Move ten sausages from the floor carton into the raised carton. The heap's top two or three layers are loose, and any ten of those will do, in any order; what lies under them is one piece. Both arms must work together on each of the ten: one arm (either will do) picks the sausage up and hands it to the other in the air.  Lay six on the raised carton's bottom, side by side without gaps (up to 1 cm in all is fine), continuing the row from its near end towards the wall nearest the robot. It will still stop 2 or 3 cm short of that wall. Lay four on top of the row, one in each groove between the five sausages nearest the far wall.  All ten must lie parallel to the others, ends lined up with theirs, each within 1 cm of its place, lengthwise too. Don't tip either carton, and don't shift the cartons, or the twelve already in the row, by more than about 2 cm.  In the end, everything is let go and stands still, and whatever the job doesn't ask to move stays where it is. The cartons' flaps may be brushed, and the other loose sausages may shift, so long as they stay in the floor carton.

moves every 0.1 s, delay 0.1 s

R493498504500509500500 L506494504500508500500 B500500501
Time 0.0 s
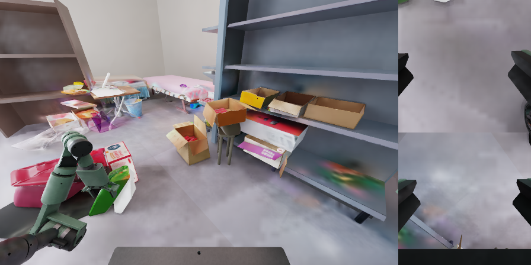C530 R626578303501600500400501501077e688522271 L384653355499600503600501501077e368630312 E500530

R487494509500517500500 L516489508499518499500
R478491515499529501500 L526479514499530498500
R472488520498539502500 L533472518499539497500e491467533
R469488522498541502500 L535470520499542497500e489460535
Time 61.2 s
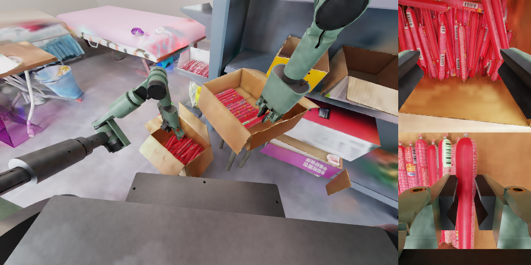C552 R556593340512595529547521414014e592459284 L464649361501600502424500565061e401603339 E505552

R502509501 L508563514501497500500
R501505501 L506548510
R500502500 L504534506
R500501500500500500514 L502517503
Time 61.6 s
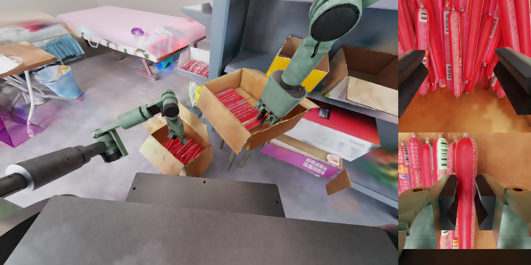C552 R557596341512595529548521415014e591460286 L467671367501600503421499562057e399610334 E505552

R500500500500500500511 L501505500
R500500500500500500509
hold
hold
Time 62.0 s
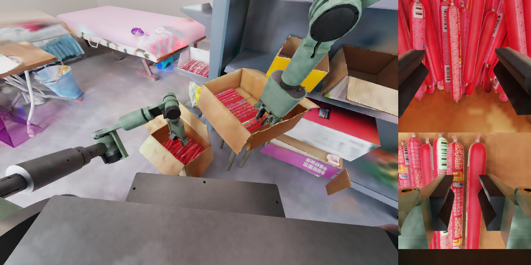C552 R557596341511595529548521415022e591460286 L467674367501600503421499562057e399611333 E505552

hold
hold
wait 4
R498493502 L504510500501500502467
R495485503498500500500 L508520500503500504467
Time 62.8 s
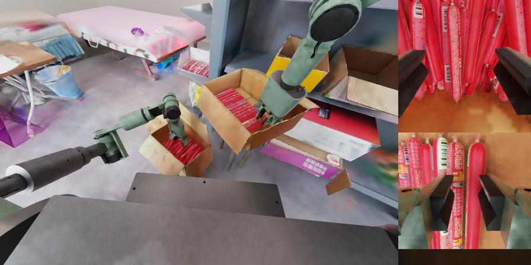C552 R557596341512595529548520415022e592460286 L467675367501600503421499562053e400611333 E505552

R491473506495501499507 L508525500503500503476
R488463509493502498507 L506528500502500502500
R493458509487504497535 L502522500501500501507
R499457508482506496532 L500515500
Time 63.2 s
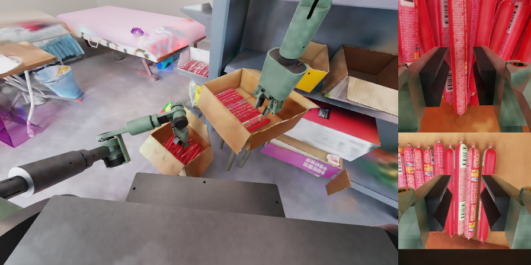C552 R553583344515597521547511413031e594461288 L470684368497600507422493562022e404613331 E505552

R502470506484506497539 L499507501
R503482503488504498522e501519528 L500502501
R502492501493502499513e503512518
hold
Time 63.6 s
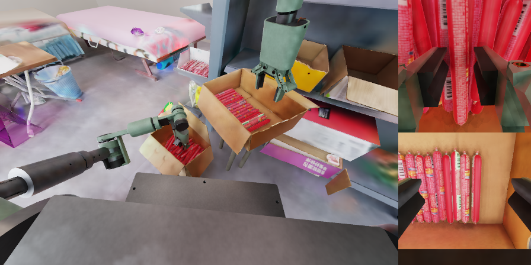C552 R554571346519598501542492409071e594467298 L470687368497600507421493562023e404614330 E505552

hold
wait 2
L500501500
L500502499500500501500
L499503499
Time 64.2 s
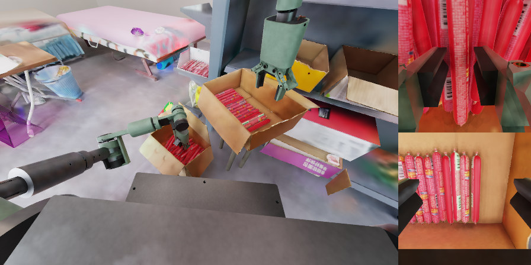C552 R554571347519598498541491409073e594469300 L470687368497600507421493562023e404614330 E505552

L500502500
L500502500
L500503500
L500502500
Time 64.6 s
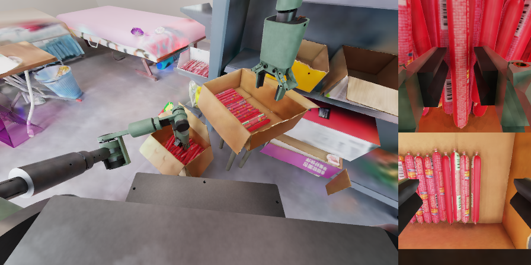C552 R554571347519598498541491409073e594469300 L470688368496600507422493562024e404614330 E505552

L500502500e499496504
L500502500e498496504
L499502501
L499502501
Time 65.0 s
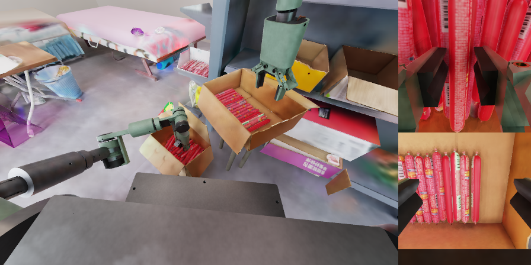C552 R554571347519598498541491409073e594469300 L470689367496600506422493562024e404613330 E505552

L500503500
L500503500
L500501501500500500495
L500500500500500500495
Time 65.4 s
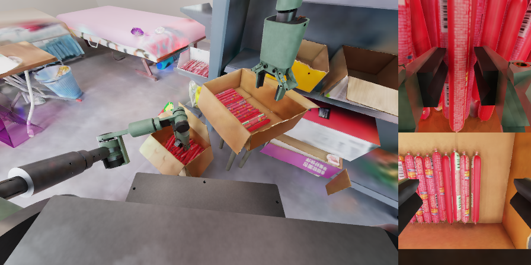C552 R554571347519598498541491409073e594469300 L470690368496600507422493562024e404613330 E505552

L500500500500500500495
L500500500500500500495
L499501500500500500495
L499501501500500500495
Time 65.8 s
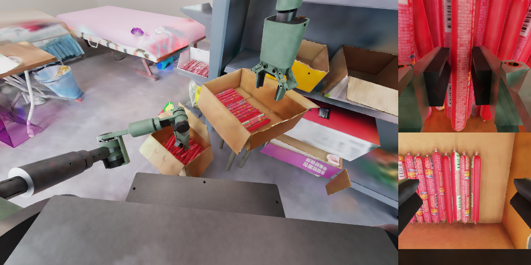C552 R554571347519598498541491409073e594469300 L471689367496600507422493562017e404613330 E505552

L500500501500500500495
L500495500500500500495
L500489500500500500495
L500487500500499500507
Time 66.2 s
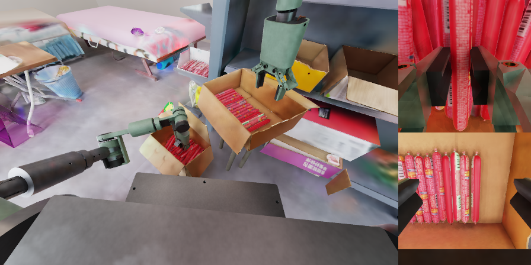C552 R554571347519598498541491409073e594469300 L470689367496600506422493563015e404613331 E505552

L500487500
L500493500
hold
hold
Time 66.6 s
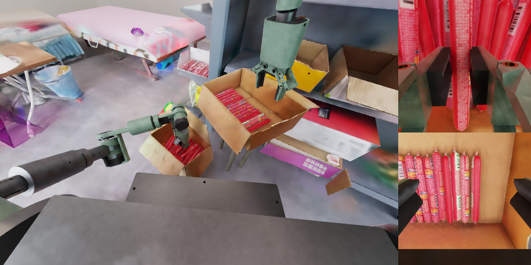C552 R554571347519598498541491409073e594468300 L470685367496600507422493562015e404612332 E505552

hold
R491499501503498502500 L497489498
R482498502505496505500 L495478496500501500500
R467495504508493509493 L496458494498502498500
R456494507510491512493e509497495 L496443492496502496500
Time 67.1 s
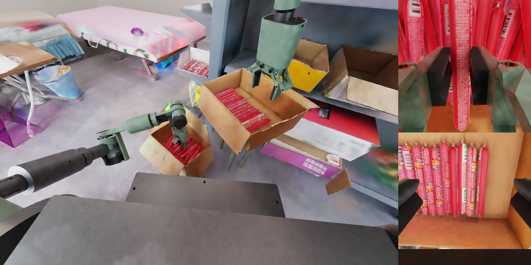C552 R549571347514599504545497411073e595467298 L469678366496600506423494563015e403610333 E505552

R449495507512490513489e510498496 L501433492492502491500
R447498508512490514494 L506430490488503488500
R446500507512490515494 L508429490488503488500
R446502507513490515500 L508429490488502488500
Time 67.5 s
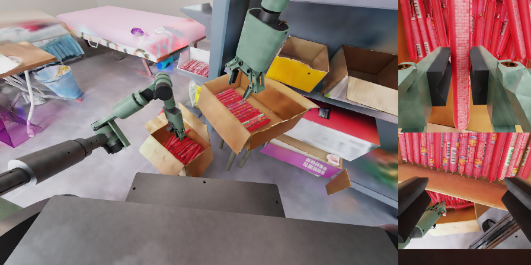C552 R527569350492597522556522420062e597466296 L470650361510599492425513565015e400602340 E505552

R446505507513489514500 L507428491488502487500
R447508507512489514500 L507428492489501487500
R450510506511490513500 L507428492489501488500
R454511505511491512500e480499497 L507427492489501488500
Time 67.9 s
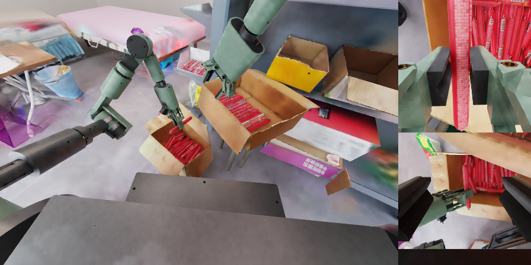C552 R507570354471589535559546433059e597466295 L473624357525594476430535563015e401593346 E505552

R467509504508494509500e481498495 L506429492489501488500
R479507502505496506500 L506432492490501488500
R489503501503498503500 L504450495493500491500
R497502500 L503466497495500494500
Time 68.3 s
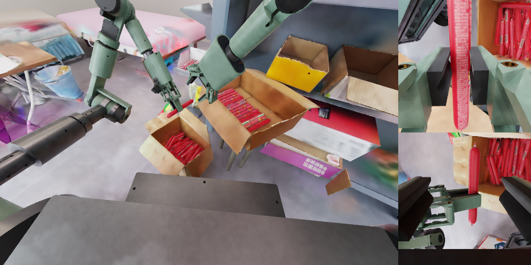C552 R492574355455579542557562446059e590466295 L476592354542582461440557555015e403580352 E505552

L501484498498500497500
L501495499
Le505501499
hold
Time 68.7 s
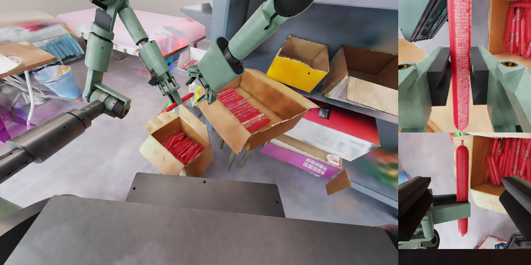C552 R491575355455578542557562446059e589466294 L476585353545579459442561554015e403577354 E505552

hold
hold
hold
R495506504499500500472
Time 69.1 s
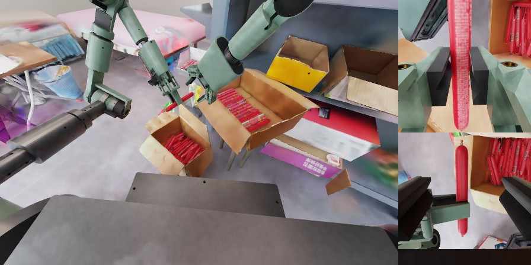C552 R491575355455578542557562446059e589466294 L476585353545579459442561554015e404577354 E505552

R491511508499500500472
R487519512500500500480
R484523514
R487520510499499499505
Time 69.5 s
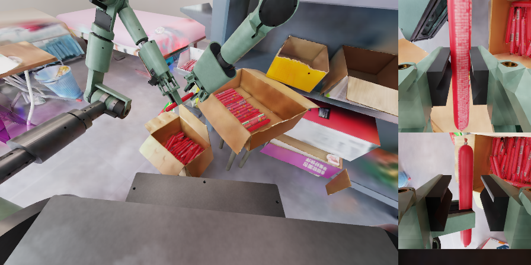C552 R487580359454578542557562446027e585469298 L476585353545579459442561554015e404577354 E505552

R492515507
R497508504500500500470
R499503500500500500470e495499497
R499500500500500500480
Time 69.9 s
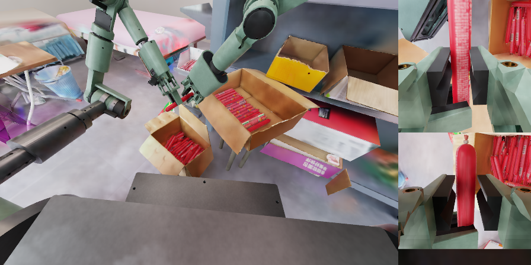C552 R484585362455579541557561446017e580473302 L476585353545579459442561554015e404577354 E505552

R500500500500501500486
R500500500500500500487
R500500500500500500487
hold
